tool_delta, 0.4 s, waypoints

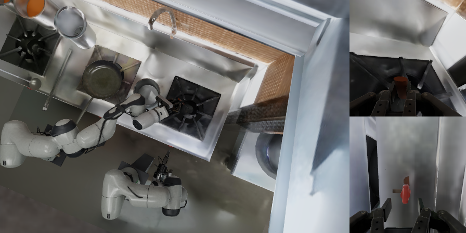R -56 1555 -204, 37 0 93, 4 100 -1, 52. L 29 1259 172, 72 53 45, 69 -44 -58, 23. Camera 1383, 0 100 6, 100 0 0

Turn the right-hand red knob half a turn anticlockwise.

R506440496490491503508 L548513458502494497477
